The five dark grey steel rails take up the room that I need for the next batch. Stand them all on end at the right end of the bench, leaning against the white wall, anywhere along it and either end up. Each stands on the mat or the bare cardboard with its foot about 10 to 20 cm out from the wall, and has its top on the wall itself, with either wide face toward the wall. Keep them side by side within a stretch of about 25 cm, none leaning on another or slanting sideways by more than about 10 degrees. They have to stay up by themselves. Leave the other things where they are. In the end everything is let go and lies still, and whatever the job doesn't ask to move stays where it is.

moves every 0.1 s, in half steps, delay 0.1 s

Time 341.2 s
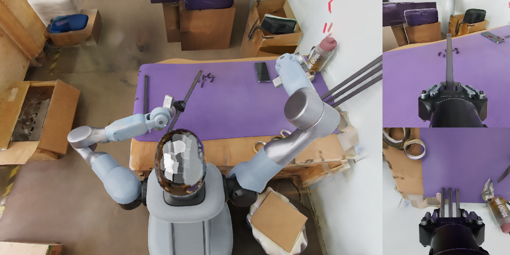C562 R648711410566574512484498599046e584620321 L489749425534561572590500457021e377708342

R425498497499496513500 L568484482506522498490
R426496499498494512500 L567486484506522498490
R428498498498494512500 L566486487507522497490e516470523
R426498499499494513500e504496483 L565488485506520498490e516466523
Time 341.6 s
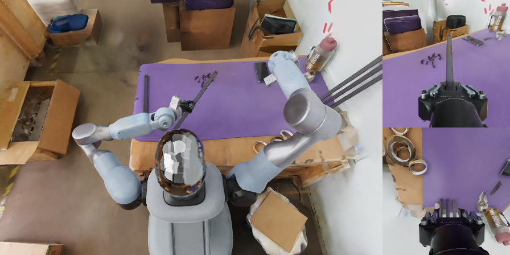C562 R633711410559580513481498598046e582617317 L504746422547556568582500443021e381708346

R425500497499494513500e505496485 L562486487506520498490
R426502499501494513500 L566484487507522497490
R427502496498496512500 L563488489507520497490
R427502496498496512500 L564488486506520498490
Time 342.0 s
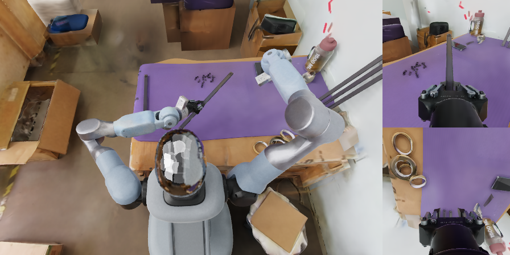C562 R618712409550585515478496597046e582616314 L519742418559551562572501431021e386705351

R428504498500494511500 L564488488506520498490e526464526
R427506496500494511500 L564486488506522499490e529460527
R427506496498496512500 L563486489508522499490
R428506498498496512500 L561488491508520499490
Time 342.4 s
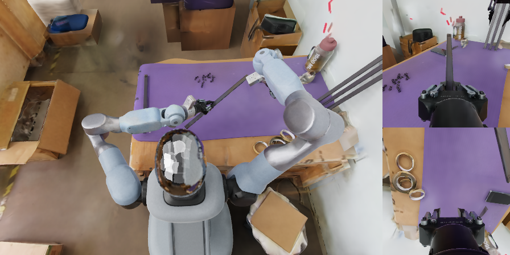C562 R603713409542589516475494597046e581616313 L533738415569547554560503420021e392702356

R428508498499494513500 L563488489506520498490
R429512496499494513500 L564486488506520498490
R429512496498496512500 L561486491508520499490
R427512496498496512500e487496505 L563488491508520499490
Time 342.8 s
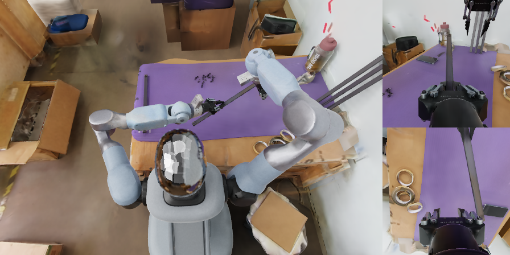C562 R588715408533593517473492596046e581615313 L547735411578543545548506412021e399701360

R429516496498494512500 L561488491507520497490
R436520497500496511500 L561488491506520498490
R440522497499496509500 L554490494506518499490e541472520
R464514498498496505500 L530494500506510499490
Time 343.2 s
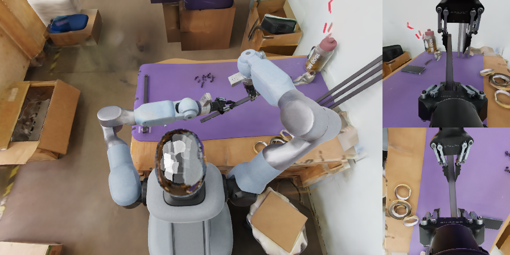C562 R574718408525595518471490595046e580615314 L561731408585539535534509406021e407700364

R480522500 L504502505
R482534503500500504500 L495506504
R487526499 L495506504
R497522499 L495506504
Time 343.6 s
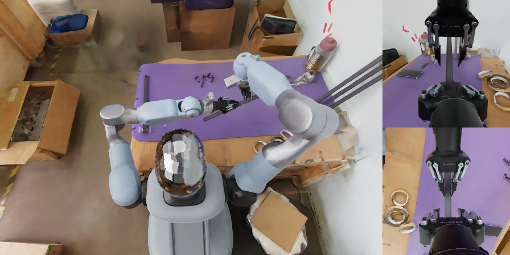C562 R570722408522596518470489595046e580616316 L564730408586538533532510406021e410699365

R502526504 L494504502
R504528500 L496502502
R506524499
R504514500
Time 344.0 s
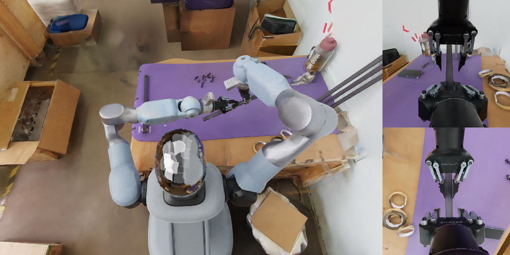C562 R570726409521596518470489595046e580617318 L564731408586538534532511406021e410697365

R504514500
R505514502
R505518502
R504518500
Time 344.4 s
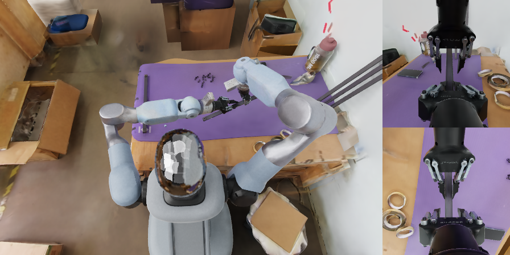C562 R570729409521596518470489595046e581617319 L564731408586538533532511406021e410697366

R504514498
R504508498498500501460
R504504498498500501460
R504502500499500498466
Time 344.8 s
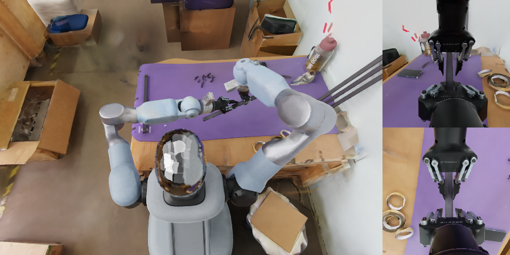C562 R570731409521596518470489595028e581618320 L564731408586538533532511406021e410697366

R503502501499500498479
R503502501499500498479
R503502501500500500479
R504500498
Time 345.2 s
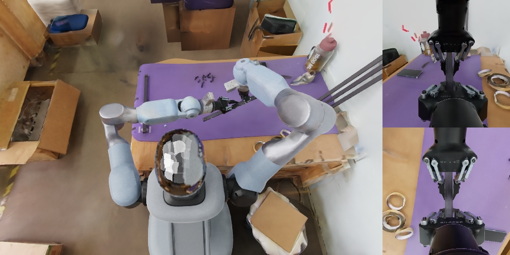C562 R570731409521596517469490595021e581618321 L564731408586538533532510406021e410697366

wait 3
L500500500500500500526
L500500500500500500526
L500500500500500500522
R494498501 L500504500498500501506
R494498502
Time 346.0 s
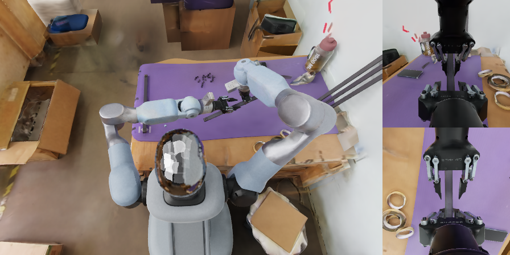C562 R571731409522596517470490595021e581618321 L564730408586538533532511406046e410697366

R494498502
hold
R505496502 L493498494
R512492503 L486496493
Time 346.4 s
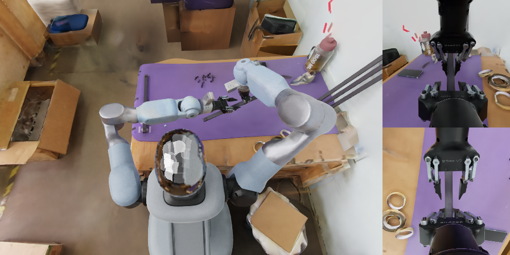C562 R571731409521596517469490595021e581618320 L563731408586539533532510406046e409697365

R531484506501500497490 L471490493
R546480506500502496490 L459490491500498500500
R560476503501504493490 L444494496498490501500
R568476502502504490490 L438500498496486502500
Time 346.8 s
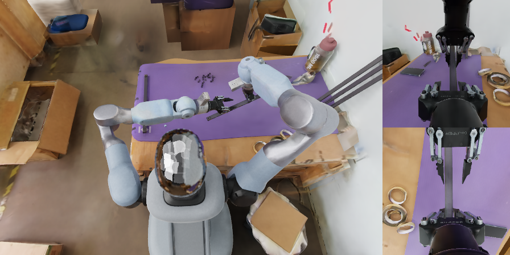C562 R577728410523596517469490595021e582618319 L556729408585539535534510407046e403696363

R571478498502504488490 L435508501494486502500
R572480496499504487490 L433516507494484502500
R574478495501506487490 L433518511494482502500
R573478497502506488490 L434518508494482501500
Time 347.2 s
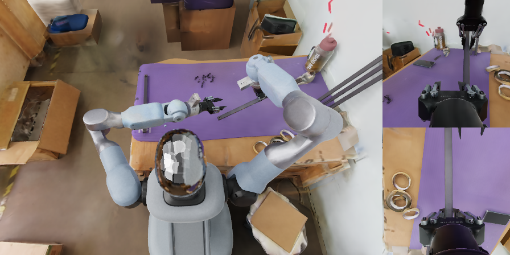C562 R591724409532593517471493595021e583617316 L542731410580542544545507411046e393697357

R572478496502504488490e512502488 L434516508494482501500
R574480495501504487490 L434518508493480503500
R572480496502506488490 L435516510494480502500
R572480496502506488490 L434516508494482502500
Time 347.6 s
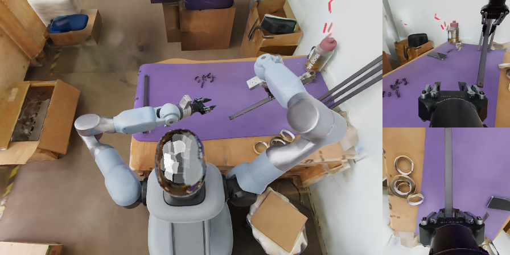C562 R606719408540590517474494596021e585617313 L528735413572545553558504419046e385698351

R574478495501504487490 L433518511494482501500
R571480494501504487490 L435516510494482501500
R572480496501506487490 L433518511494482501500
R572480496501504487490 L433516511494482502500
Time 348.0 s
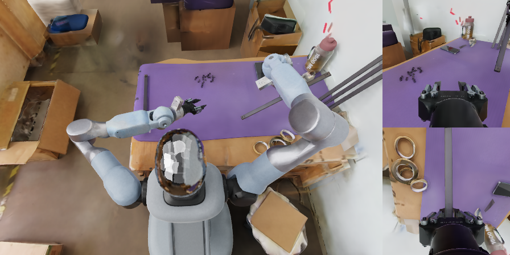C562 R620715407549586516476496597021e585617312 L514738416563548561568502427046e379698345

R574480495501504487490 L433516511494480502500e476492473
R574482495501506487490 L435516510494480502500
R574480495503506486490 L433516511494482502500
R574482495501504487490e512506502 L434516513494482501500
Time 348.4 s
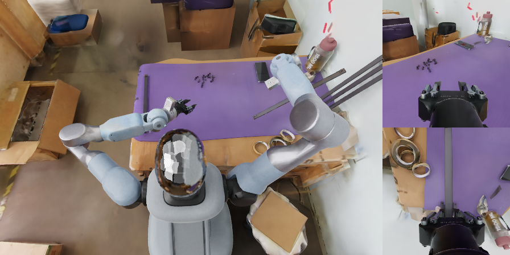C562 R635711406557581515479497598021e585617312 L499742419553552567578500438046e373698339

R573484493501506487490 L432518514494480501500
R574482495501506487490 L433518511494480502500
R574484495500504485490 L433518511494480502500
R574486495500506485490 L435518510494482502500
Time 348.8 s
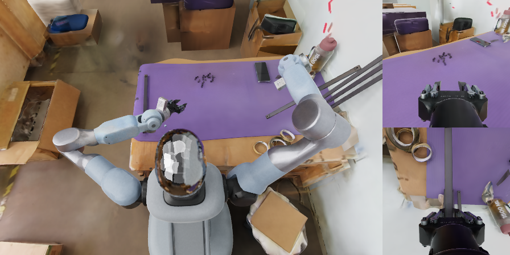C562 R649708405565574514482498598021e587618313 L485745422542555572587499450046e369698333

R573486493500506485490 L433518511492482501500
R576484494502506484490 L432518514492480501500
R576486494502506484490 L429516517494480502500
R574486495500506485490 L430516514494480502500
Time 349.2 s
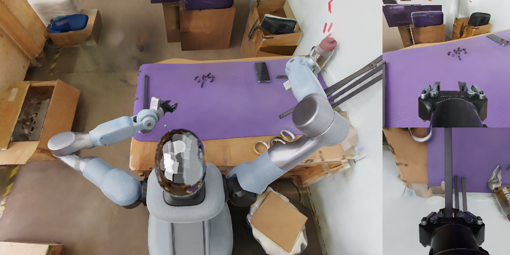C562 R664704404574567512485499599021e588620315 L471749425532560574593498462046e366697329

R574486495500506485490 L430518514494480502500
R576486494502506484490 L431518516494480502500
R577488493500506485490 L428518515494480502500
R576488494499506483490 L428518515494480502500
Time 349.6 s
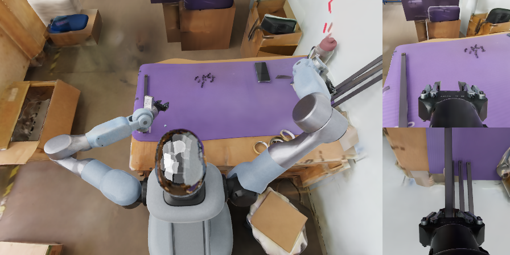C562 R678702403580559509489499599021e589622319 L457752428520563575597498476046e364697325

R576486496501506482490 L428518515494478501500
R576488494499506483490 L430520514494478501500e494512485
R574492495500506485490 L430518514494480502500e495514487
R572498496500504485490 L429520513494480502500
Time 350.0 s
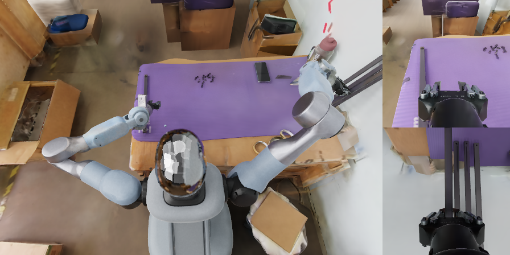C562 R693700402587549506493500600021e592626324 L442755431508566575600499491046e362698322

R568512497500504489490 L428518515494480502500
R559524497501504491490 L432516514494482502500
R537514500499502494490 L456510510496488502500
R526518500 L466508508496490502500
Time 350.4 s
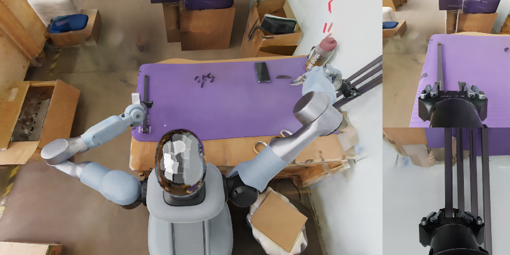C562 R705703402590543505495500600021e596632328 L429759433497569572600500503046e362698320

R528522504 L468508507497490499500
R528528499 L468506507498490501500
R520516500 L477506503498494501500
R514510503 L492504501
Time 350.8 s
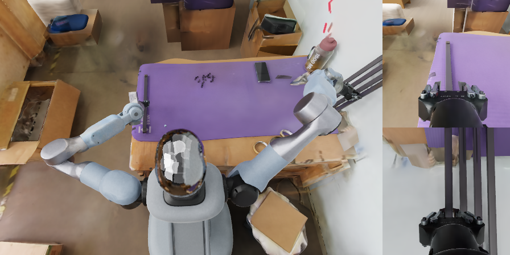C562 R710708401590543504495500600021e598636331 L423760434493570571600501510046e361698320

R512512503
R510512502
R509510501
R510510502
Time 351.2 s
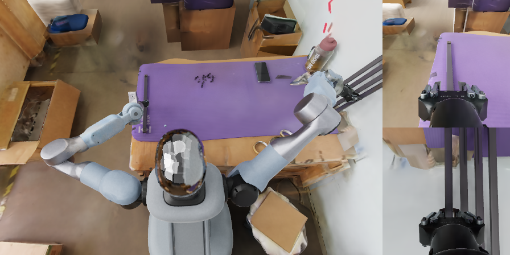C562 R712711402590543504495500600021e599638332 L422760434492570571599501510046e361698320

R507506501
R505506502
R503508503
R503506501
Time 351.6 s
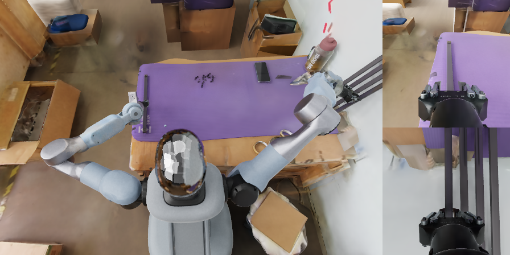C562 R712713402590543504495500600021e600639332 L422760434492570571599501510046e361699320

hold
hold
hold
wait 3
R501498502500500500516 L501514506498498505500
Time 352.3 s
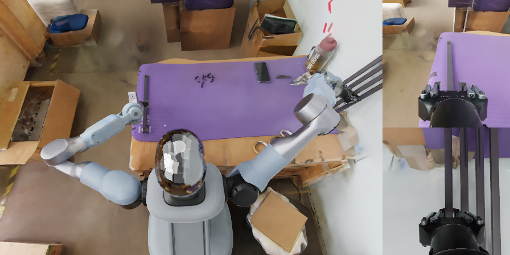C562 R713714402590543504495500600021e600639333 L422760434492570571599501510046e362699320

R500498500500500500516 L502528510496498510500
R500500500500500500514 L507536510498500510500
R499504498500500500505 L502536510499500507500
R499504498 L499530507
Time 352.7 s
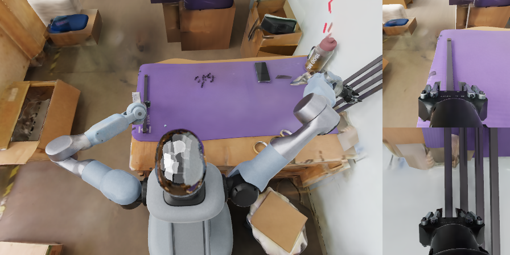C562 R713713402591542504495500600036e600639333 L423765436488571569599506510046e364700324

R499504498 L499522507
L500514504
L502510504
L502504504500500500460
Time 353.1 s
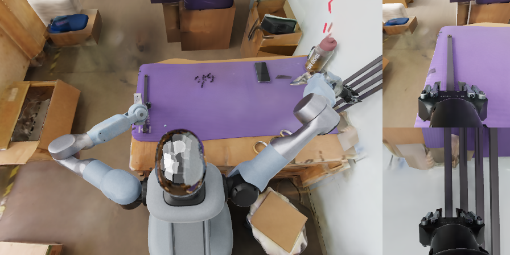C562 R713713402591542504495500600036e600639333 L422769437487571569599507511046e365701326

L501502502500500500460
L503500501500500500466
L500500500500500500480
L500500500500500500480
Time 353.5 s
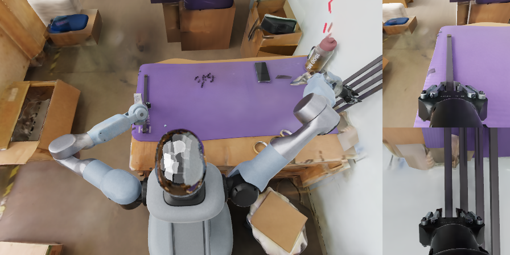C562 R713713402591542504495500600036e600639333 L422770438487571569599507511021e365701326

L502500499500500500480
R482490499 L502484499
R464476498 L500468500
R442458501 L501436502
R432452498 L501412506
R456472499 L502434510
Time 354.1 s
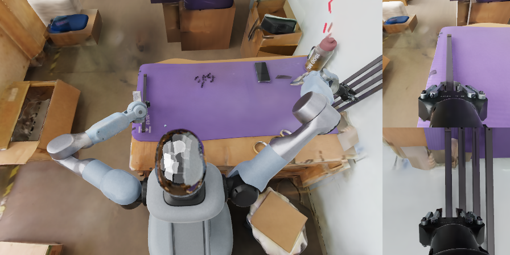C562 R704708402591542504495500600036e597634331 L422764436487573567599508511021e364700326

R487492499 L501472508
R498502496 L500496500
L500496500
L500496500
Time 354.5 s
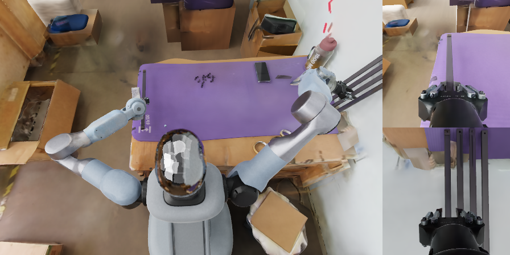C562 R701705402591542505495500600036e594631329 L423758437487572568599507511021e364698326

L498496501
L498496501
L500496500
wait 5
R494500501501500502500 L506498499502502499490
R487502501 L514496498
R471502504501498506500 L534496494501508497490
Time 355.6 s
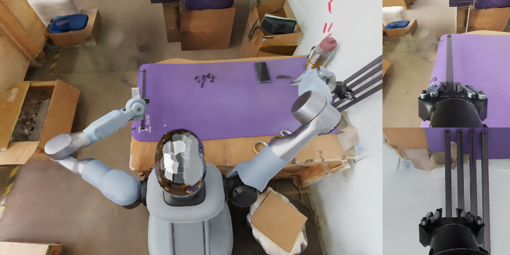C562 R700705401590543504495500600036e594631328 L423757437487571569599507510021e364698326

R456504504499496509500 L551494492503514497490
R442500507498494512500 L564490488506518498490
R433506507498494512500 L572490485506520498490
R431504507500494511510 L577490482503522497490
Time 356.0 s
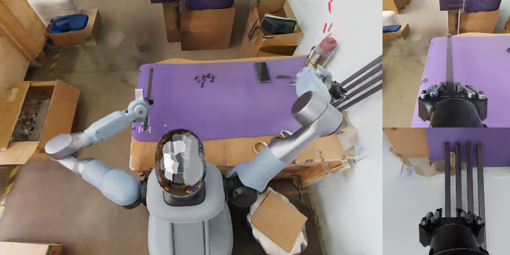C562 R691706401587548506493500600036e592627325 L433755436495569572600506501021e364698326

R431506506499494513510 L575492481503520497490
R431504506499496513506 L574488484505520496490
R431502507499496513500 L576488485505520496490
R430502508499494513500 L574490484506520498490
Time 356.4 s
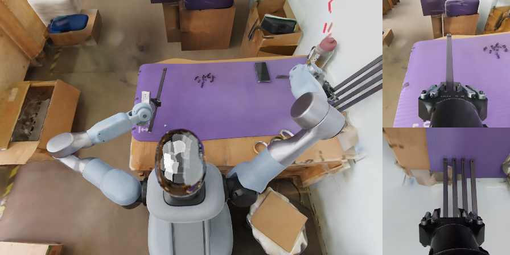C562 R677707402582556508491500600045e589623321 L448752433507566574599504487021e366698328

R431500507498494512500 L575490483506520498490
R431502507498494512500 L575492481503520497490
R431502507499494513500 L575492481503522497490
R431502506499494513500 L573490482505520496490
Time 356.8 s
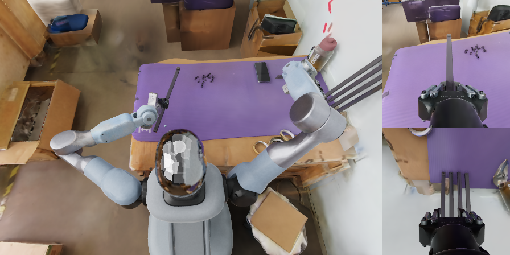C562 R664707403577564510488500599045e587620317 L463750430519563575596503473021e368699331

R431500506498494512500 L573490482505520496490
R431500506498494512500 L575492481505520496490
R431500507501494513500 L571494483504520498490
R431500507501494513500 L573494482504520498490
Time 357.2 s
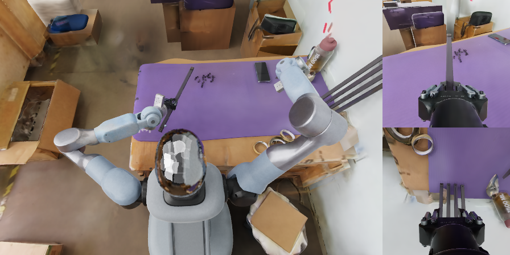C562 R650708403570570512485499599045e585618314 L477746427531559574591502460021e370699335

R431500506498494512500 L573492482504520498490
R431500506498494512500 L571490483503520497490
R431502507499494513500 L570490486505520496490
R433502507499494513500 L568492486506518498490e522490527
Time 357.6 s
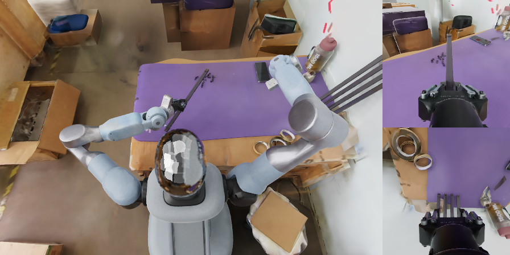C562 R636708404563577513482498598045e584616311 L492744424543556571584502447021e374699340

R433502507500494511500 L570494486503518497490e526488530
R431502506500494511500 L570490486506520498490
R430504504498494512500 L569488488506518498490
R432504505498494512500 L570490486503518497490
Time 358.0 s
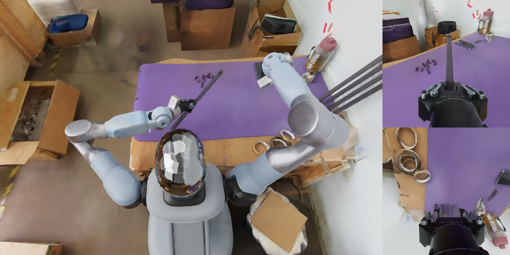C562 R624709405556581515479497598045e583616310 L505742421553553567577503437021e378698345

R433504507499494513500 L570488486505520496490
R433506507499496513500 L569490488506518498490
R433506507500496511500 L568492486504518498490
R432510505500494511500 L570490486503520497490
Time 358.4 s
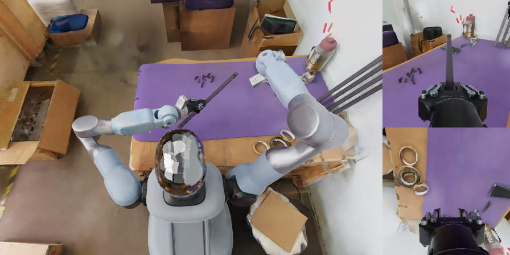C562 R608710405547587516477495597045e583615310 L521739417564549560567504425021e385698351

R432512503498494512500 L567490489505518496490
R432512505498494512500e485496506 L569490488506518498490
R432514505498494512500e484496509 L570490486504520498490e540488529
R434514504498494512500 L569490488506518498490
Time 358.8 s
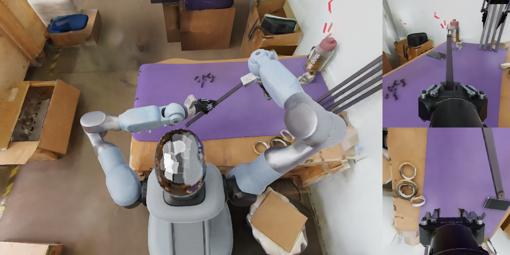C562 R594712406538591517474493596045e581615310 L536736414573545551555506417021e392698356

R434516504498496512500 L566488492505518496490
R435518506498496512500 L568492486503518497490
R435518506498494512500 L566490492506518498490
R437520505500494511500 L567490489506518498490
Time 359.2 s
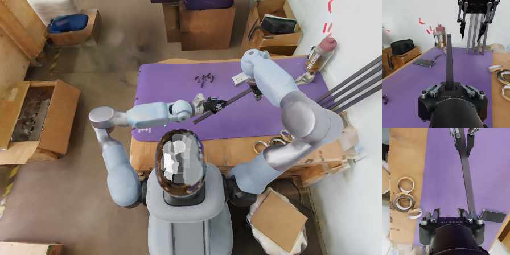C562 R581715406530594517472492596045e580615312 L550733411580542542543508410021e400696361

R439522504500494511500 L562490493503516497490
R454528504499496509500 L549492492503512497490
R467532505499498507500 L538496497504508498490
R484538504 L521500498
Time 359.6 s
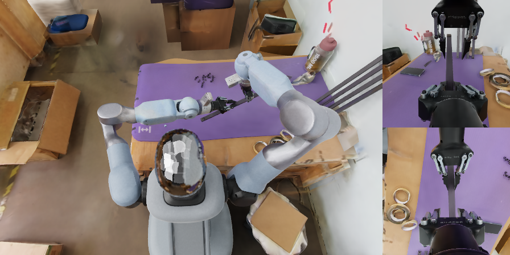C562 R571719407523596518470490595045e580615315 L561731409585539535534510407021e408696365

R496536506 L506500499
R502530504
R503518503
R503516503
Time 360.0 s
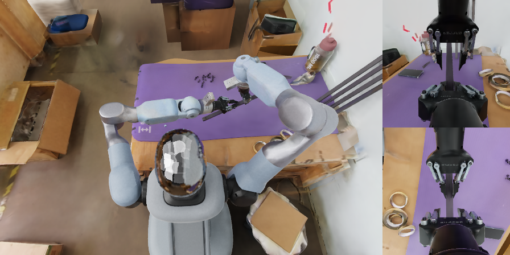C562 R569725408521596517470490595045e580617318 L564731409586539534532511406021e410696366

R504516505
R505518502
R505518502
R503514503
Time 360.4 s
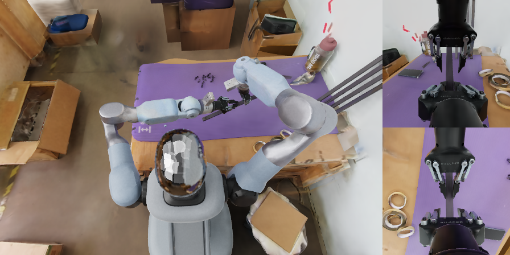C562 R570728409521596517470490595045e581618319 L564731409586539534532511406021e410696366

R503514501
R503514503
R503510501500498500460
R503506501500498500460
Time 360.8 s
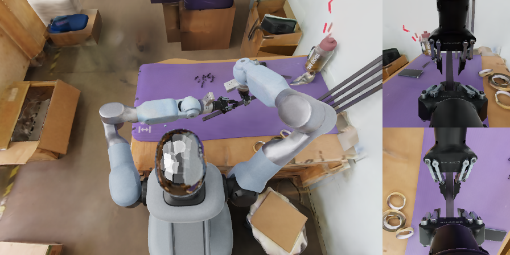C562 R570730409521596517470490595039e581618320 L564731409586539534532511406021e410696366

R501504502500500500466
R502502499500500500480
R502502499500500500480
R502502499500500500480
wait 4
L499500503500500500527
L501500502500500500527
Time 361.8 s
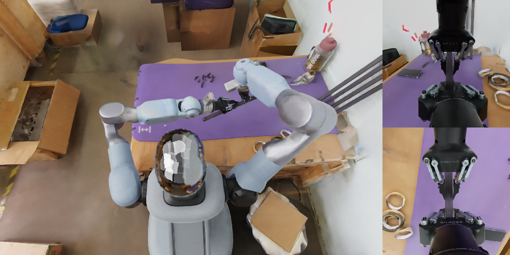C562 R571731410521596518469489595021e582618320 L564731408586539534532511406022e410696366

L500500500500500500522
R497498503 L502502495498502501506
R497498503 L502502495
R497498503 L502502495
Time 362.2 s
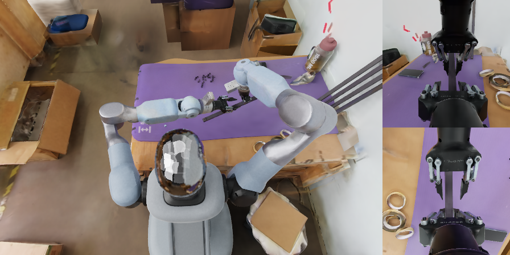C562 R571731409521596517470490595021e582618320 L563731409586539534532511406046e410695366

L501502497
R506494504 L495498493
R512492503 L488494492
R529484503499502498490 L469488489
R545478503500502496490 L457484486
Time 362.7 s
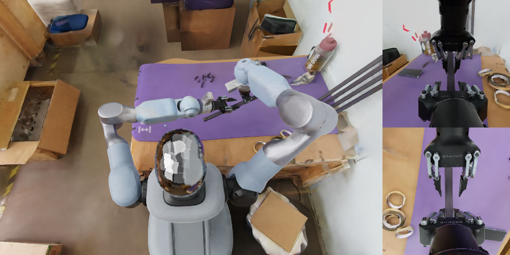C562 R572730409522596517469490595021e582619320 L562730408586539534532511406046e407695365

R559474501501502493490 L446480481
R566476496501504491490 L440476476
R570476492502506490490 L434476478
R570478490502504488490 L436478477
